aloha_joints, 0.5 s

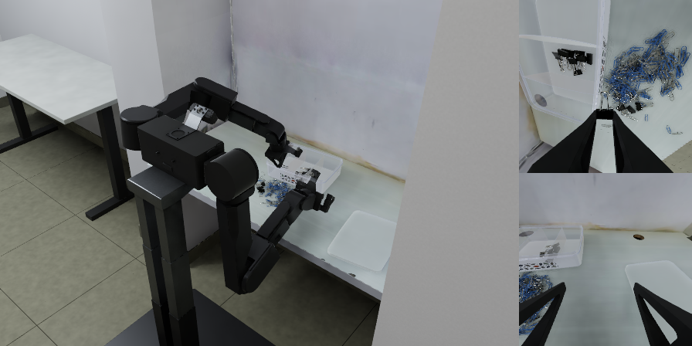R joints 1 5 -2 -113 -5 0 43, 443 -231 120, 93 0 -36, 0 -100 1, 99. L joints 84 -13 -108 78 72 -6 -66, 511 18 116, 24 3 -97, -95 -22 -24, 24. Camera -818 -1002 1214, 63 53 -56, 65 -76 0
[1.474, -0.234, -1.880, 1.357, 1.253, -0.105, -1.159, 0.24, 0.026, 0.092, -0.033, -1.979, -0.088, -0.004, 0.751, 0.99]

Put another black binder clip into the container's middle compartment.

[1.467, -0.063, -1.921, 0.986, 1.167, -0.314, -1.037, 0.00, 0.026, 0.092, -0.033, -1.979, -0.088, -0.004, 0.751, 0.99]
